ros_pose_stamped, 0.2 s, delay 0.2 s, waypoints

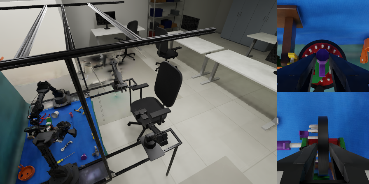R 131 118 153, 6 50 -86, 99 -11 1, 14. L 40 132 108, 71 -8 -70, 10 100 -1, 15. Camera -346 1033 1182, -32 -70 -63, -91 42 0
right_pose: {position: {x: 0.1313, y: 0.1183, z: 0.1529}, orientation: {x: -0.716, y: -0.646, z: -0.199, w: 0.172}}
right_gripper: {position: 0.0139}
left_pose: {position: {x: 0.0404, y: 0.1323, z: 0.1081}, orientation: {x: 0.043, y: 0.922, z: -0.023, w: 0.385}}
left_gripper: {position: 0.0150}

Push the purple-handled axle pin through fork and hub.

right_pose: {position: {x: 0.1313, y: 0.1183, z: 0.1531}, orientation: {x: -0.717, y: -0.647, z: -0.196, w: 0.170}}
right_gripper: {position: 0.0000}
left_pose: {position: {x: 0.0560, y: 0.1300, z: 0.1081}, orientation: {x: 0.043, y: 0.921, z: -0.022, w: 0.386}}
left_gripper: {position: 0.0003}
